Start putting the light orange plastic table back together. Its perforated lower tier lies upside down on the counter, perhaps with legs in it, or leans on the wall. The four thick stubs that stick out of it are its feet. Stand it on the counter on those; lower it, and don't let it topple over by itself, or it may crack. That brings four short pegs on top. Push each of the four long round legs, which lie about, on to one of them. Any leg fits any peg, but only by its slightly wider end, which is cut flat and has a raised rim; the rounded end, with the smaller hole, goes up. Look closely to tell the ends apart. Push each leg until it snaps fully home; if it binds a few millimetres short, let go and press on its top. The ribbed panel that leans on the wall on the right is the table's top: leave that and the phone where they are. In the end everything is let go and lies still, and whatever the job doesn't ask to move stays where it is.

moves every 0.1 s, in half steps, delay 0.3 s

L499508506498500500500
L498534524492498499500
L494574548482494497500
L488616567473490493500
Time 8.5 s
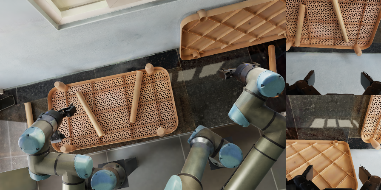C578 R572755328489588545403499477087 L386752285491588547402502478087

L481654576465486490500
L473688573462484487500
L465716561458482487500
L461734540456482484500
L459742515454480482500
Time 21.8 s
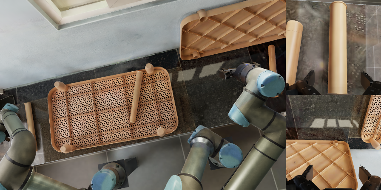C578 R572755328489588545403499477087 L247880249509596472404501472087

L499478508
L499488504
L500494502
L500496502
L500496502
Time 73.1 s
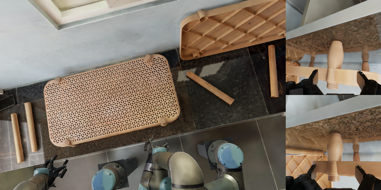C578 R490859256523535591403504523076 L337862223540541582409515538075

L412524507437514475500
L405516508434510481500
L401508511433508487500
L402500514434506493500
L408494517438502497500
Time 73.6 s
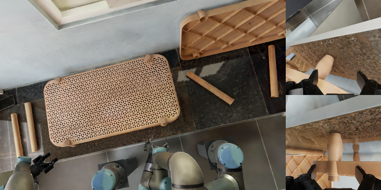C578 R490859256523535591403504523076 L318867224559562552419549533075

L416490516445500501500
L428488516455498504500
L445488515467500504500
L466492510479498503500
L485498506492500501500
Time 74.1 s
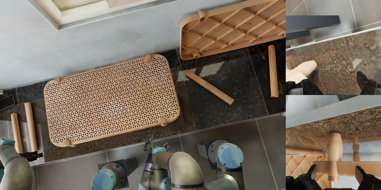C578 R490859256523535591403504523076 L299866227561576521421561510075

hold
hold
hold
hold
L494504501496500501500
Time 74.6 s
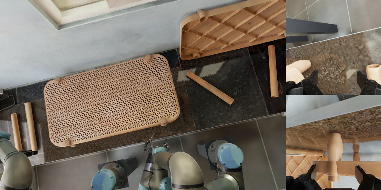C578 R490859256523535591403504523076 L293864229560579511420560502075

L475510504483500503500
L448518509468502509500
L420524517453502514500
L398526525443502523500
L384522537438500530500
L378516546439500536500
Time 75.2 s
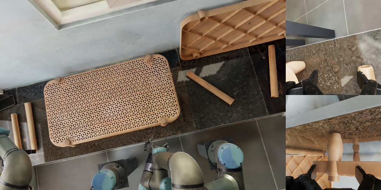C578 R490859256523535591403504523076 L285867230556583497417555493075

L377508556444498541500
L384502559450498544500
L402496560460500542500
L426494552470500535500
L453494535482500523500
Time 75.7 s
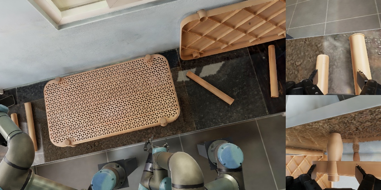C578 R490859256523535591403504523076 L257870241531585457406520473075

L479498515492500511500
L495500503
hold
hold
hold
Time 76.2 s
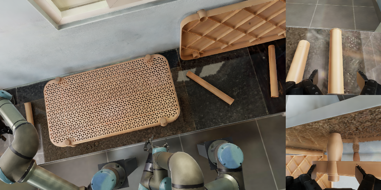C578 R490859256523535591403504523076 L247870248516582445404500472075

L503510492500500500494
L504520487500500500494
L505526481500500500495
L503524480
L505526481
L503520484
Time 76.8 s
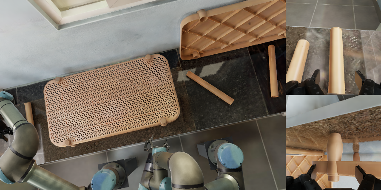C578 R490859256523535591403504523076 L247873247516582445404500472069

L503520484
L505524483
L506530479
L506530479
L506528479
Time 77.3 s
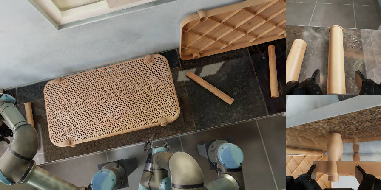C578 R490859256523535591403504523076 L248878243516582445404500472069

L505526481
L505522483
L504520487
L504512490500500500460
L501506494500500500460
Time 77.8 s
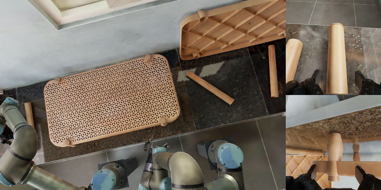C578 R490859256523535591403504523076 L249883240516582445404500472069

L501502496500500500460
L498500498500500500460
L498500498500500500460
L500500498500500500460
L500500498500500500460
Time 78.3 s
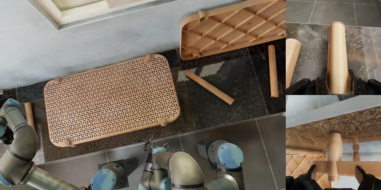C578 R490859256523535591403504523076 L250885238516582445404500473041

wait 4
L500488500
L500476500
L500464500
L498462500
L498474500
L498474500
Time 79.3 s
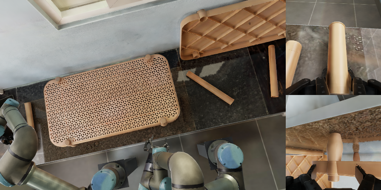C578 R490859256523535591403504523076 L250883238516582445404500473041

L498470500
L498462500
L498462502
L498472502
L496484501
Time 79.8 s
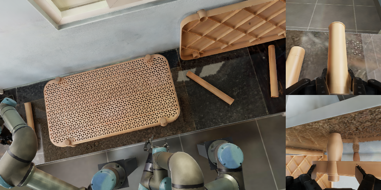C578 R490859256523535591403504523076 L250877238516582445404500473041

L498494500
L498496500
hold
L498496500
L498496500
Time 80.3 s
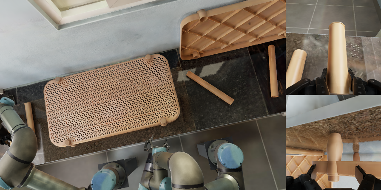C578 R490859256523535591403504523076 L250873238516582445404500473041

L498496500
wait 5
L502496513504498501490
L505484543516498503490
L511464589534498506490
L519438635549502508490
L527412671563506509490
L535384695573510511490
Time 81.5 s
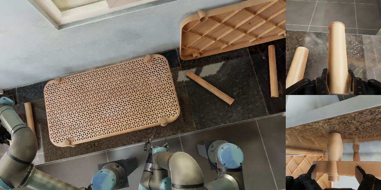C578 R490859256523535591403504523076 L250870245515587453404501472041

L544356706581516512490
L556332704583522512490
L569316690579526514490
L577316663571528512490
L577330631561526512490
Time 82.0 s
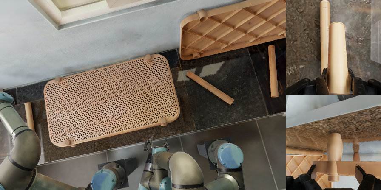C578 R490859256523535591403504523076 L258841289505599509402506483041

L567364593547522508490
L547414555530514505490
L522464524514508502490
L507494507
hold
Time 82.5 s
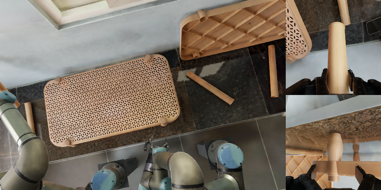C578 R490859256523535591403504523076 L274806317503586551400501504041

L502504500
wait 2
L521508520504506499490
L578522566515524494490
L654536618532546489490
L715542641543562485490
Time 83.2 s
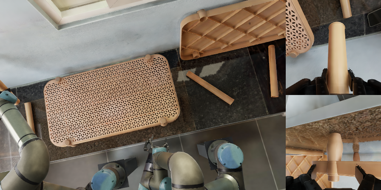C578 R490859256523535591403504523076 L275805318503585553400500506041

L738532624549564484490
L718520588543556485490
L652510548530538489490
L570506518513518494490
L515504505
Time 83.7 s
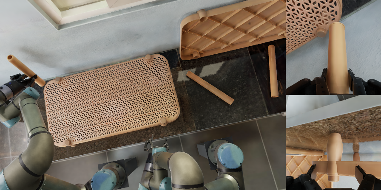C578 R490859256523535591403504523076 L320811345538562569412501548041

L498504500
L498504500
hold
hold
hold
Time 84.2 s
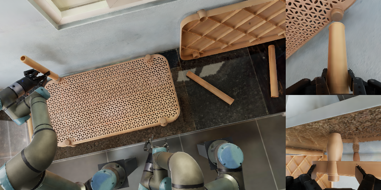C578 R490859256523535591403504523076 L328812347545557569416500554041

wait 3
L498512500
L496522497498500500490
L494526497
L494526497498500498490
L494524497
L496522497
L496516497498500498490
L498512498
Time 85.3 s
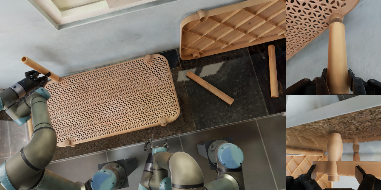C578 R490859256523535591403504523076 L327817346545557568416502554041

L498512500
L500512500
L500512500
L500510500
L500510500
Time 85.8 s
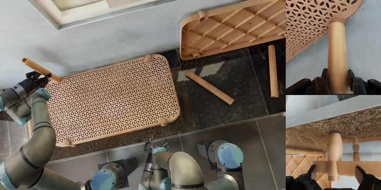C578 R490859256523535591403504523076 L327820346546557568416503554041

L500510498
L500510498
L502510498
L502510500
L502508500
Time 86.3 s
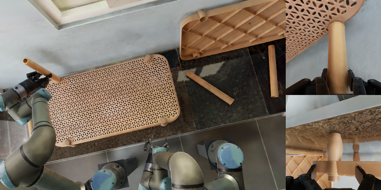C578 R490859256523535591403504523076 L327822346546557568416503554041

L500508500
L500506500
L500506500
L502508500
L500508498
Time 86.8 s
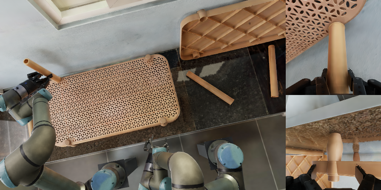C578 R490859256523535591403504523076 L327823346546557568416503554041

L500510498
L500510498
L500512498
L502508500
L502508498
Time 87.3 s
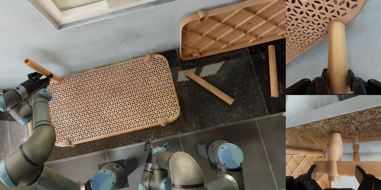C578 R490859256523535591403504523076 L327825346546557568416503554041

L500510498
L500510498
L500508498
L500510498
L500510498
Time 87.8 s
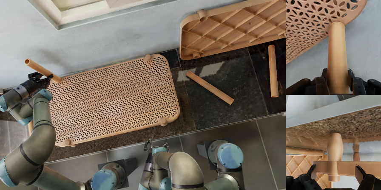C578 R490859256523535591403504523076 L327825346546557568416503554041

L500508498
L500508498
L500510498
L500510498
L500510498
L500508498
L500510498
L500510498
L500508498
L500508498498500502529
L500510498498500502529
L500510498498500502529
L502504498500500500522
L502502500500500500510
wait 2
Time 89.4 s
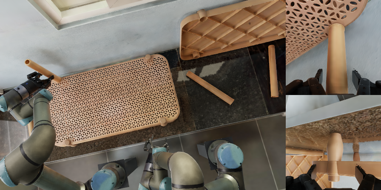C578 R490859256523535591403504523076 L326826346546558568416503554070

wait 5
L495492491
L491484484
L489478484
L489478482
L487478480
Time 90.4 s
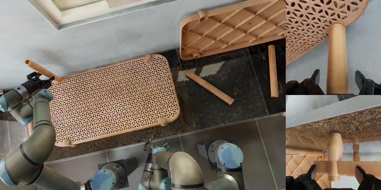C578 R490859256523535591403504523076 L326825345546558568416503554070

L484476477
L484478477
L484476477
L484474477
L486474477
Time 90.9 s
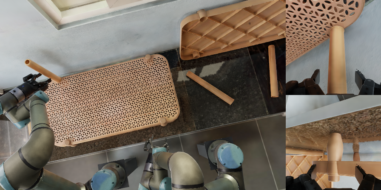C578 R490859256523535591403504523076 L323822341546558568416503554070

L485476479
L490484488
L495490495
L498494500
L500496500
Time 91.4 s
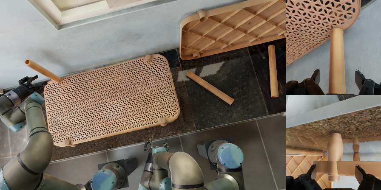C578 R490859256523535591403504523076 L320817336546558568416503554070

L500496500
L500496500
L500496498
L500496498
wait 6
L498500500
L496504497502502502500
L491508494505504507500
L487514492506506513500
L484522489507508517500
L480526486508510522500
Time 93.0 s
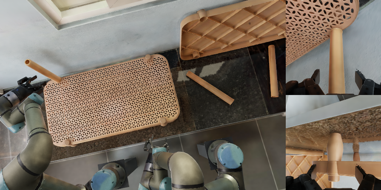C578 R490859256523535591403504523076 L319817335545558568417500555070

L474530483510512526500
L471534479509514528500
L468538476511516532500
L466540472512518535500
L465542470514520539500
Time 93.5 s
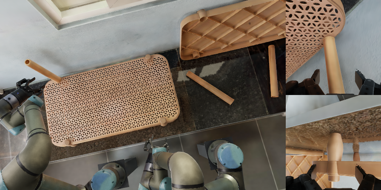C578 R490859256523535591403504523076 L315821333541560569422484561070

L463542467511522541500
L459544465511524542500
L458546462511524544500
L458548460512526547500
L458550458510528548500
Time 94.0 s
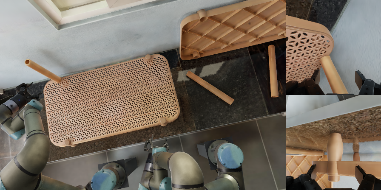C578 R490859256523535591403504523076 L306830325532565569445454569070

L457550454508530550500
L456550452508530550500
L456548450506532550500
L458548450506532550500
L458548448503534551500
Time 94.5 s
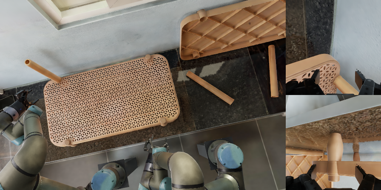C578 R490859256523535591403504523076 L297839316522569569480434573070

L460548447501534551500
L461546445499534551500
L463546445498532548500
L463544445498534546500
L465542445496534546500
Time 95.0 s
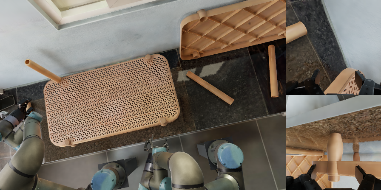C578 R490859256523535591403504523076 L287850303510574566532435569070

L467540446495534544500
L471540446493532541500
L472538449491530539500
L474534449492528537500
L476532451492528535500
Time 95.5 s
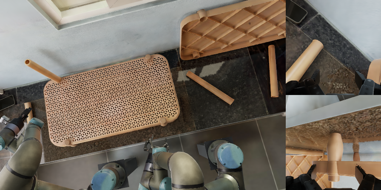C578 R490859256523535591403504523076 L279858292500577563567453558070

L480530454492528533500
L481528458491526529500
L482524460491522527500
L486522465492520523500
L489520470493518519500
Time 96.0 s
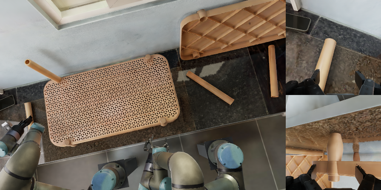C578 R490859256523535591403504523076 L274864281491580559588479542070

L490518474493514515500
L492516478494510513500
L494512485496508510500
L497510491497506506500
L499506496
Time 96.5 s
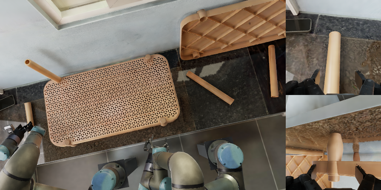C578 R490859256523535591403504523076 L270868273486581556596496529070

L500504498
hold
hold
hold
hold
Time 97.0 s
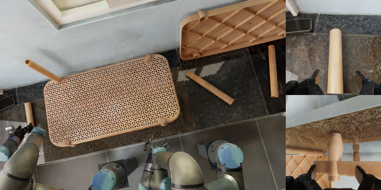C578 R490859256523535591403504523076 L270869272485582556597500526070

hold
L497512508
L495520515
L492526521
L492524521
L492524521
L492524523
L492526521
L492526521
